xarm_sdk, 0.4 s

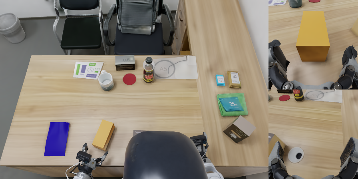R 349 -232 176, 94 18 -28, 18 -98 -1, 120. L 303 260 79, 94 -33 -13, -33 -94 0, 113. Camera 67 32 1214, 46 2 -89, 1 -100 -2
right.set_servo_cartesian([348.8, -232.4, 175.6, -178.7, -73.7, 9.1])
right.set_gripper_position(850)
left.set_servo_cartesian([303.5, 259.9, 79.1, 179.7, -82.7, -19.0])
left.set_gripper_position(802)

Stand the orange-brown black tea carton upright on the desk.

left.set_servo_cartesian([323.1, 253.0, 66.4, 179.3, -82.7, -18.6])
left.set_gripper_position(645)
